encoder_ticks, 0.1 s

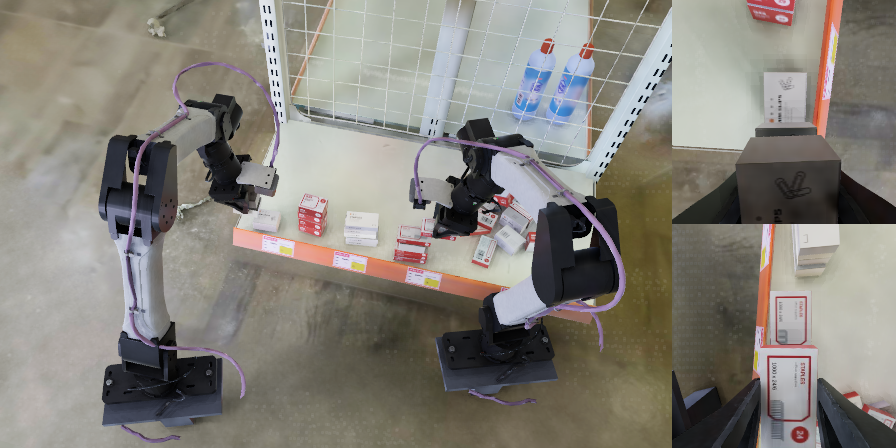R joints 5 75 51 -59 -21 -68, 222 -230 124, 9 36 -93, 96 -27 -1, 35. L joints -18 118 89 -61 15 86, 355 147 76, -7 -24 -97, -97 26 1, 37. Camera -377 32 1050, 56 -6 -83, -10 -99 0
2109,2900,2628,1378,1814,1276,35,1839,3387,3059,1355,2218,3032,37

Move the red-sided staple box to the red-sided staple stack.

2185,2933,2645,1424,1830,1365,0,1802,3394,3044,1380,2214,2992,0
